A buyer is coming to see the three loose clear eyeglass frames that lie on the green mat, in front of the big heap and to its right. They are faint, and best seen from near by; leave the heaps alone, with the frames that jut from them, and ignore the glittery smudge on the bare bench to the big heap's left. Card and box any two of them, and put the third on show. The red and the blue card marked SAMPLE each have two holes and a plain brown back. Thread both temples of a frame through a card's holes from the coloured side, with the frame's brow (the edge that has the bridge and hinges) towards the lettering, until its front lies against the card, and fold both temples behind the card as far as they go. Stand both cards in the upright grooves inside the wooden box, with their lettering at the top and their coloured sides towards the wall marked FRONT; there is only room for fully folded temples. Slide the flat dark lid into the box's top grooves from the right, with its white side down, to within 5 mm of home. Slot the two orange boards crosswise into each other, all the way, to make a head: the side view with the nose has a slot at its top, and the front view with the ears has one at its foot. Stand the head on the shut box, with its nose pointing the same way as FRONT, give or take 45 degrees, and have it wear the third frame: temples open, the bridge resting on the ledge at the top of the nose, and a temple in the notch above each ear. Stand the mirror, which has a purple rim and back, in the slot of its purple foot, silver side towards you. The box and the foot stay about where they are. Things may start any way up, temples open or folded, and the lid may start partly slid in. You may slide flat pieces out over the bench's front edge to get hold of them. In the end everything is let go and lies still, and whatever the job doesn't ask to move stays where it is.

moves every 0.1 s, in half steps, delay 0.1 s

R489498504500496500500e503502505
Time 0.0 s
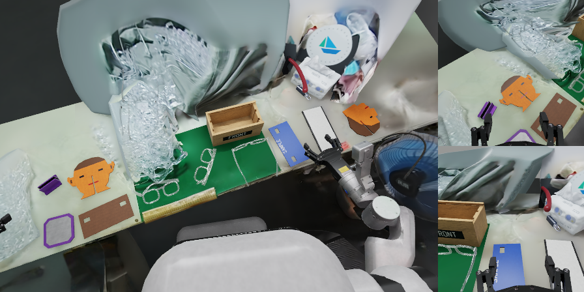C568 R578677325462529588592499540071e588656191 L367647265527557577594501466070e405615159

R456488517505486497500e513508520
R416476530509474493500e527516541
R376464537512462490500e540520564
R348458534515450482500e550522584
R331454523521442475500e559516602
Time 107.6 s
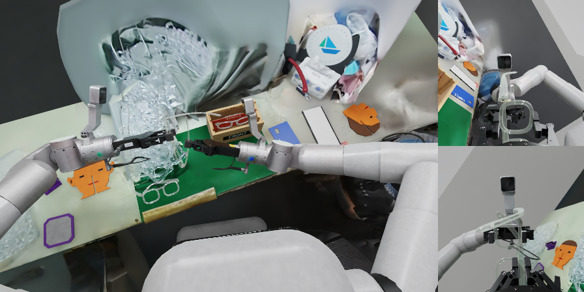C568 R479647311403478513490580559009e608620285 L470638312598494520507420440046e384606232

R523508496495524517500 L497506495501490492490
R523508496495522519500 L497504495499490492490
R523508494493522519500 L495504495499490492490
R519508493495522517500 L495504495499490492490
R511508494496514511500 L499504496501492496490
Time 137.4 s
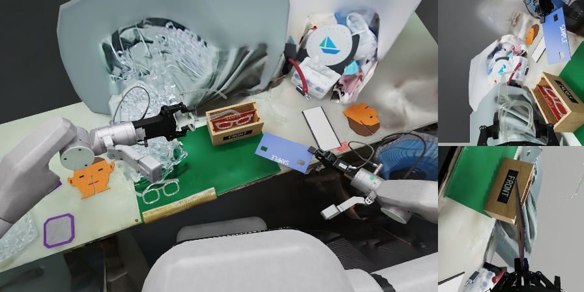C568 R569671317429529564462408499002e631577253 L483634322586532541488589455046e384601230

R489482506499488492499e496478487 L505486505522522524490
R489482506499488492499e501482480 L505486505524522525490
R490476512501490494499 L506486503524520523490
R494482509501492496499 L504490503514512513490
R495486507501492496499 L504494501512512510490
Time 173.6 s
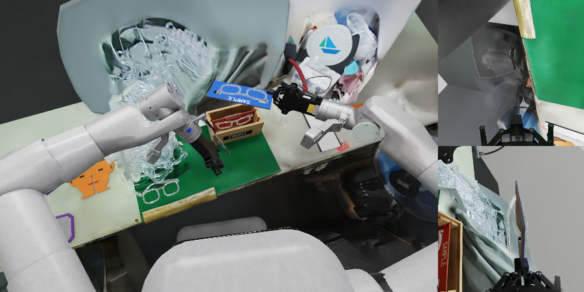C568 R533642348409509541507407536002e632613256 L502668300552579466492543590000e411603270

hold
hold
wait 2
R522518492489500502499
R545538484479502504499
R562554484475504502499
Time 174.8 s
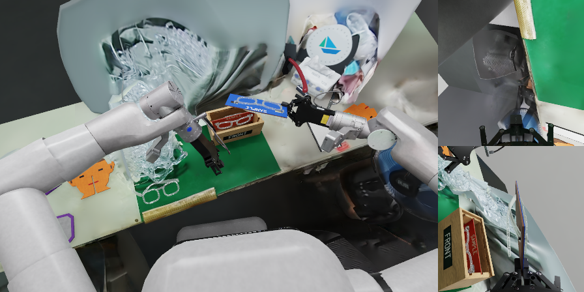C568 R548654342409513539513419557002e634610251 L502667300551579466493543590000e412603270

R539536488484502499499
R546538480477502502499
R556550479475504502499
R548550470474502499499
R542552459470500497499
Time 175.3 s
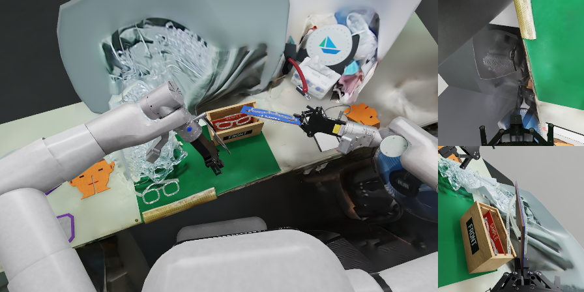C568 R558663337409519537515432572002e635608249 L502667300551579466493543590000e412603270

R531538465476498496499
R519536459477498494499
R509538447471496493499
R506530454477496494499
R498522455481496491499
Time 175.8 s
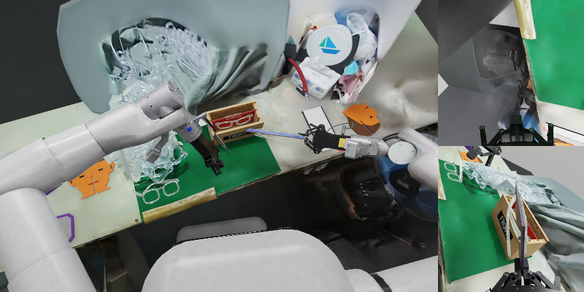C568 R562673326409530529510449586002e636605246 L502667300551579466493543590000e412603270

R490526443476494488499
R489520449479494490499
R484518451480494488499
R476520441474492483499
R479510458482494489499
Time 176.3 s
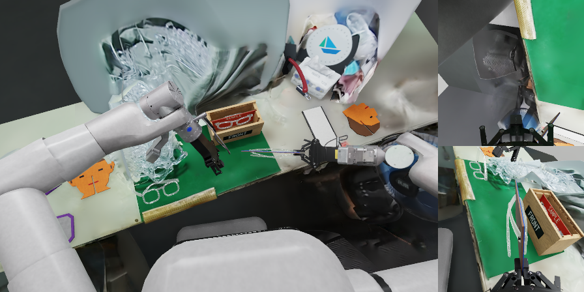C568 R558680312413546515500468595002e637601244 L502667300551579466493543590000e412603270

R474504465484494487499
R467510456477494478499
R454502451478490476499
R451498455478490476499
R445494464480492474499
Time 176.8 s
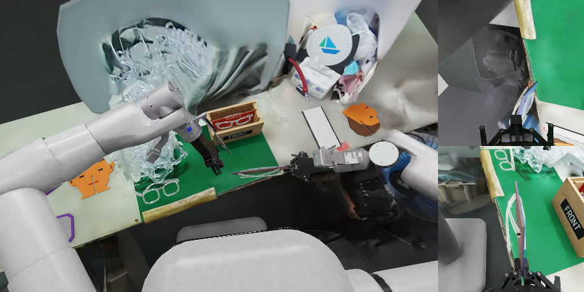C568 R549683301423564500490489599002e637601245 L502667300551579466493543590000e412603270

R441492467480490474499
R436488471482490475499
R433488474482490473499
R437486477484490475499
R444484484489490482499
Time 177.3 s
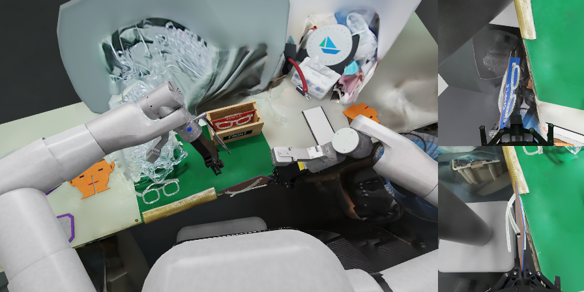C568 R537682293443580481484512598002e633610254 L502667300551579466493543590000e412603270

R455488488490492486499
R473492493495496493499
R478496496497498493499
R483498493495498491499
R477496492493496491499
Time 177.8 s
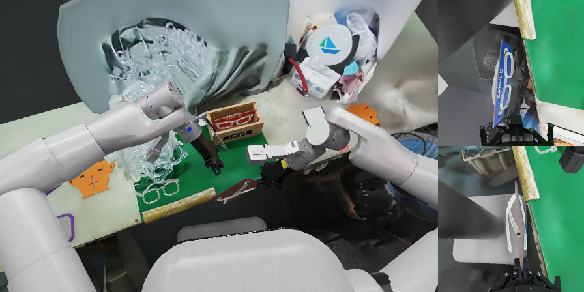C568 R530681290452584474482520596002e627616264 L502667300551579466493543590000e412603270

R483496495495496493499
R482496497497496493499
R487498496495498493499
R485498495495498493499
R488498498e488486524
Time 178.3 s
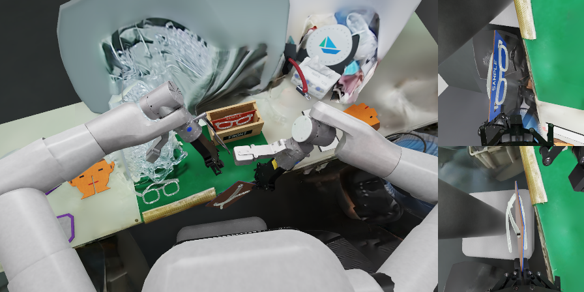C568 R526681288459586469482526595002e623618270 L502667300551579466493543590000e412603270

R492498499e496482513
R501498506
R501498504
hold
hold
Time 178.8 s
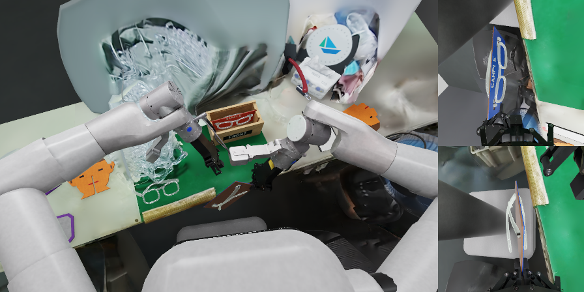C568 R525680288459586469482526595002e621617273 L502667300551579466493543590000e411603270

hold
L504500489504496501522
L506502477508494501522
L505500468510494500518
L505500468510494502505
L507500469510494502500e479494482
L507500473510496500500e482486485
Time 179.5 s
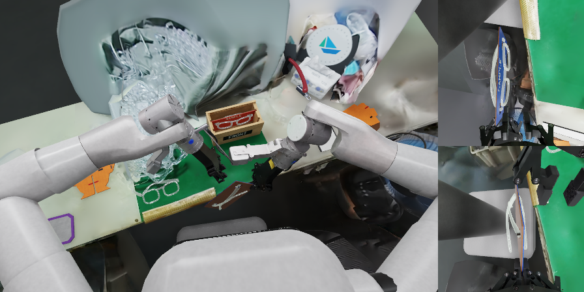C568 R525680288459586469482526595002e622616273 L504668294552582476486536592022e406605266

L502504478510496502500
L505508481506496501500
L507508481504496501500
L507508483504496501500e495486495
L505506485506498501500e497476495
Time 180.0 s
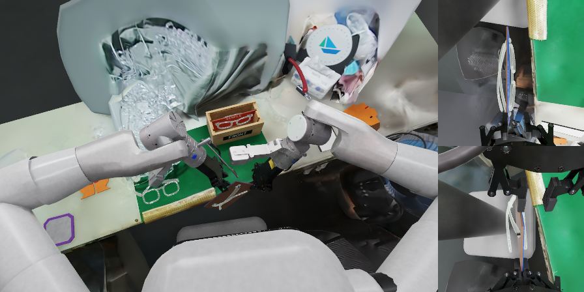C568 R525680288459586469482526595002e622616273 L506669289552583482482531593022e404604264

L500506490508498503500
L502504488
L504504489502498500500
L504504490e500478498
L503506494e502472500
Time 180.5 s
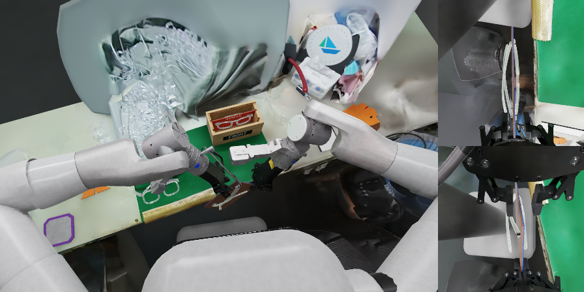C568 R525680288459586469482526595002e622616273 L507670286552584486480528594022e403602264

L500508500
L504508499
L506508499
L507510497e505486505
L506510499e507482505
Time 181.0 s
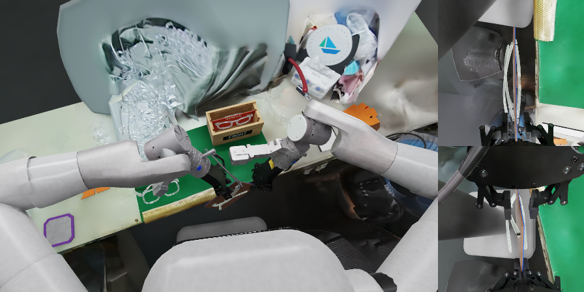C568 R525680288459586469482526595002e622616273 L508672286552584486480528594022e404599264

L502510502
L504510501
L504506501
L504506499
L504506501
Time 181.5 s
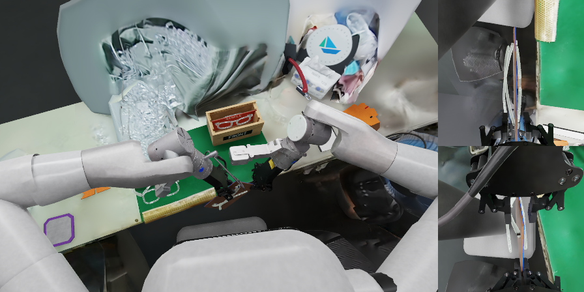C568 R525680288459586469482526595002e622616273 L509674286551585486480527594022e406598265

L502504498502500500478e502488500
L500502500502500500478e502488500
L500500500502500500488
hold
hold
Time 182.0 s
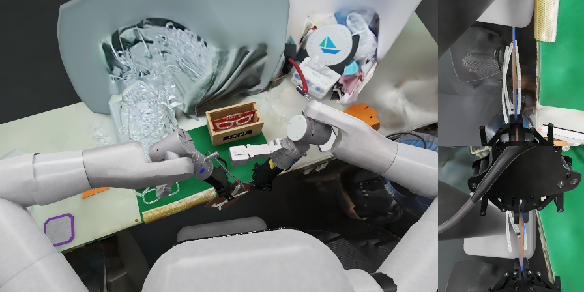C568 R525680288459586468482526595002e622616273 L509674286551585487480526594002e406597266

hold
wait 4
R500500500500500500521
R500500500500500500521
R500500500500500500516
hold
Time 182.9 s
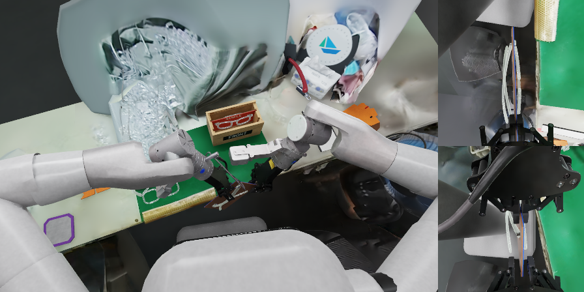C568 R525680288459586469482526595021e622616273 L509674286551585487480526594003e406597266

hold
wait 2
R511476508
R523452518
R528440527
R527438529
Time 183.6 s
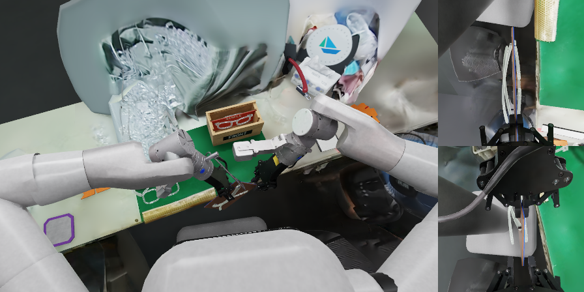C568 R529673290460586468481527594021e623613272 L509674286551585487480526594003e406597266

R517462519e509464497
R506486511e504476501
R504498503
hold
hold
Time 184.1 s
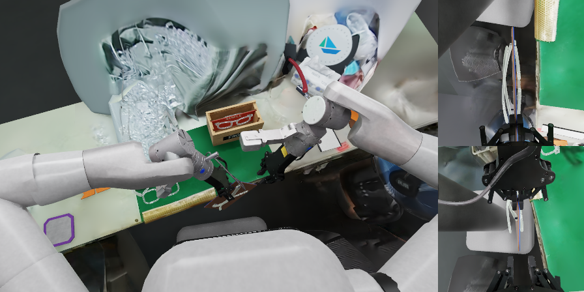C568 R531669293459586469482526595021e624608271 L509674286551585487480526594003e406597265

hold
L494496511494490499499
L488492520486480498499
L485490526486478498499
L487490526488478500499
L487490526486478500499e497486495
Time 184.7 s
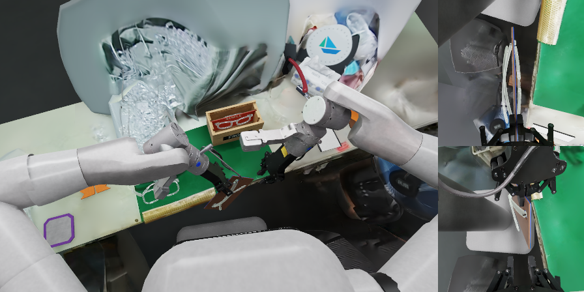C568 R531668293459586469482526595021e624608271 L507673289554583487467536587003e404597264

L488490524488480498499e499482496
L485492528488478500499
L485490528486476500499
L485492528488478500499
L485492528488480500499
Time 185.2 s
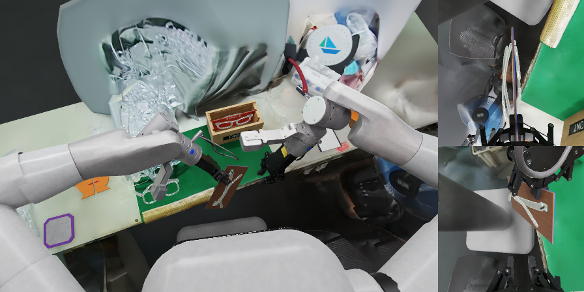C568 R531668293459586469482526595021e624608271 L504670295558580487452547574003e403595263

L485490526486478500499e501478496
L485490526488478500499e501474496
L485492528490478500499
L487490528488478500499
L485490526488478500499
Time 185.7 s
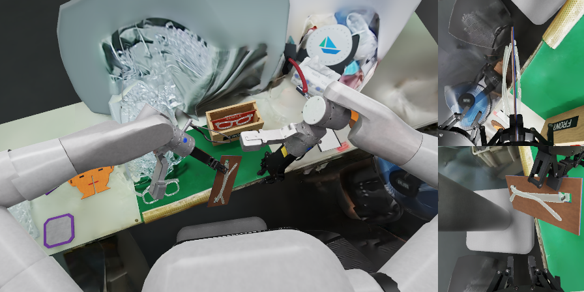C568 R531668293459586469482526595021e624608271 L501668301561578488439556556003e403591262

L485490526488478500499
L485490528486478498499e504476499
L485492528488480498499e506474499
L485492528488480500499
L485490526486478502499
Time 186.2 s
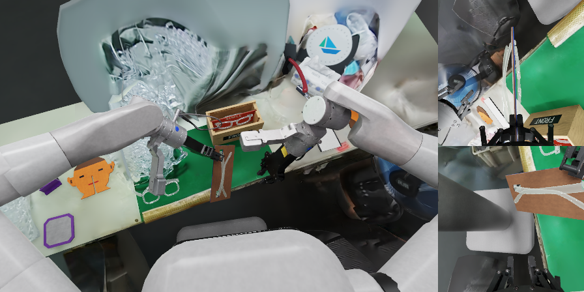C568 R531668293459586469482526595021e624608271 L498665307565575491431563536003e404588261

L486492524487478502499
L486492524488480500499
L485490526488478500499
L485490526488480500499
L488490524488480500499
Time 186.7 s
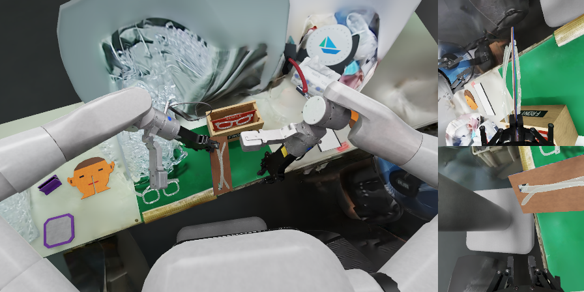C568 R531668293459586469482526595021e624608271 L495663312567574494427567513003e404584261

L487492526486476500499
L488492524488480500499
L488492524487478502499
L490490525484474501499
L490492521488482500499
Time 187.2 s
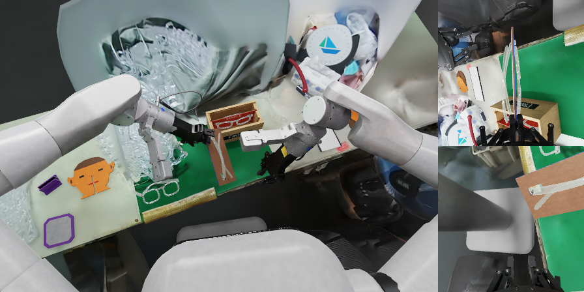C568 R531668293459586469482526595021e624608271 L492660318569573498428568487003e406581261

L490494521487480502499
L492492523482472501499e498500500
L492488525482470501499e496504497
L494488525480468499499
L496490522480468501499
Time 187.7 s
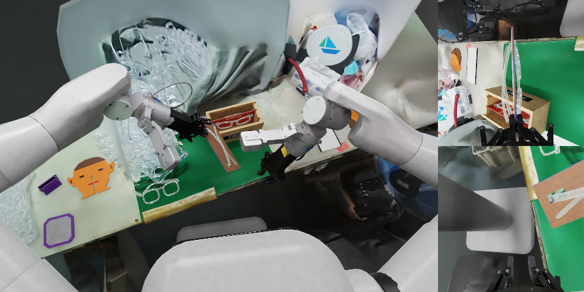C568 R531668293459586469482526595021e624608271 L490658323569572503435564459003e406580261

L496490522479470502499
L501490516479470502499e500506502
L501492518479470502499e496510501
L508490512478470500499
L508492512477470502499
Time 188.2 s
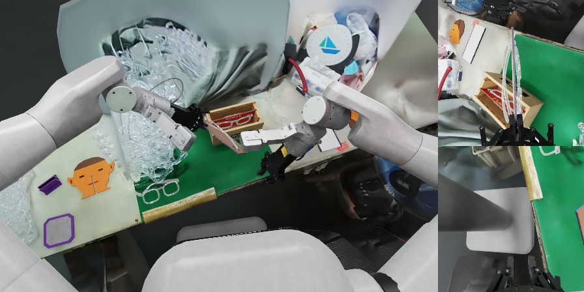C568 R531668293459586469482526595021e624608271 L490656328566575508450551430003e407579261

L510492510477472502499
L513492508479472502499
L512492510479470502499e507500505
L515492507477472502499e507502507
L517498509477472502499
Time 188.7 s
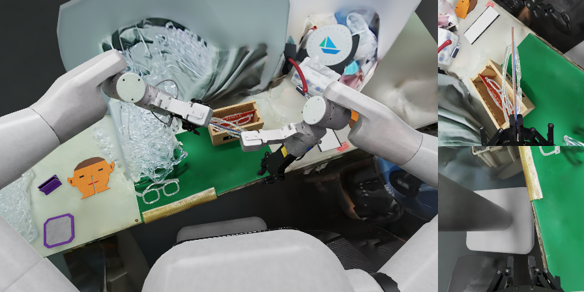C568 R531668293459586469482526595021e624608271 L492654330563577509472533410003e409578262

L518502513479470504499
L518506513483472507499
L518506515486476508499
L516504513489482506499
L514504513491486505499
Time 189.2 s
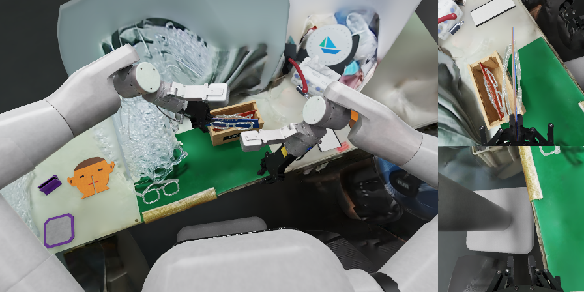C568 R531668293459586469482526595021e624608271 L496656333556582510494517402003e414577266

L512506512493486505499
L512508512495488505499
L512508510495490503499
L511508508495490503499
L509506508495492503499
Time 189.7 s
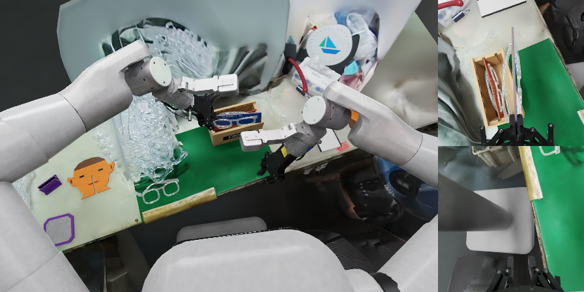C568 R531668293459586469482526595021e624608271 L498658335552584511504510401003e418577268

L509504508497494504499
L507504507497494504499
L507506505497494504499
L509506508498494502499
L509506508498494502499
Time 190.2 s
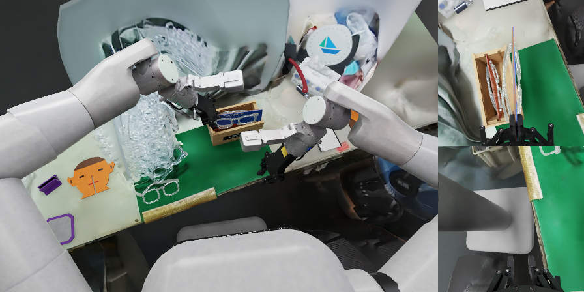C568 R531668293459586469482526595021e624608271 L500659337550586511510507401003e421577270

L507506507497494504499
L509506506497496504499
L509506508497496504499
L507506507497494504499
L509506508497494504499
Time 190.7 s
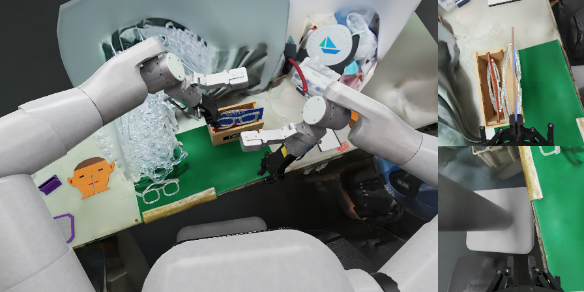C568 R531668293459586469482526595021e624608271 L501661338547588511515504401003e424577272

L507504505
L506500503
hold
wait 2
L503502505500496502499
L505506507497494504499
